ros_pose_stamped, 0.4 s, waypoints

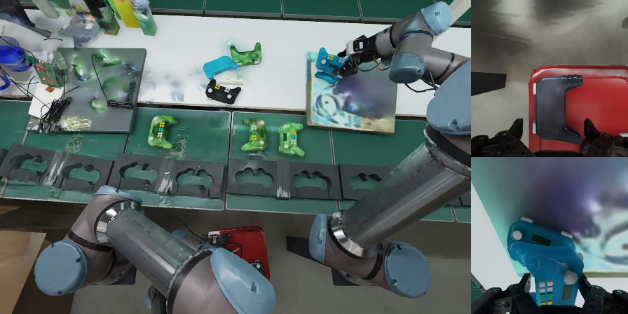R 699 -399 118, 34 39 -86, -91 36 -20, 72. L -13 67 -234, -2 -1 -100, 9 -100 0, 88. Camera 85 0 757, 33 0 -94, 0 -100 0
right_pose: {position: {x: 0.6991, y: -0.3990, z: 0.1184}, orientation: {x: -0.562, y: 0.783, z: 0.060, w: 0.261}}
right_gripper: {position: 0.0723}
left_pose: {position: {x: -0.0125, y: 0.0674, z: -0.2336}, orientation: {x: 0.999, y: 0.047, z: -0.010, w: 0.003}}
left_gripper: {position: 0.0876}

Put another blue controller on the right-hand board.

right_pose: {position: {x: 0.6305, y: -0.5579, z: 0.1208}, orientation: {x: -0.459, y: 0.855, z: 0.037, w: 0.240}}
right_gripper: {position: 0.0318}
left_pose: {position: {x: -0.0128, y: 0.0675, z: -0.2331}, orientation: {x: 0.999, y: 0.047, z: -0.010, w: 0.003}}
left_gripper: {position: 0.0874}
